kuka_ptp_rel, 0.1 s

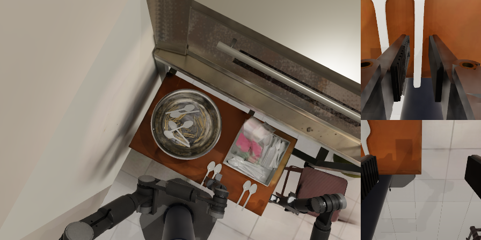R joints -45 71 64 -91 46 134 36, 422 -289 128, -21 0 -98, -1 -100 0, 72. L joints -116 -109 159 -87 -19 112 -76, 370 10 23, 0 0 -100, 0 -100 0, 17. Camera 453 240 1517, 8 3 -100, 46 -89 1

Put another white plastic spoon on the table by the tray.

R: GRIP(74.6)
L: PTP_REL {A1 -0.30, A2 -0.29, A3 -0.19, A4 -0.27, A5 -0.22, A6 0.67, A7 -0.15}
L: GRIP(58.9)
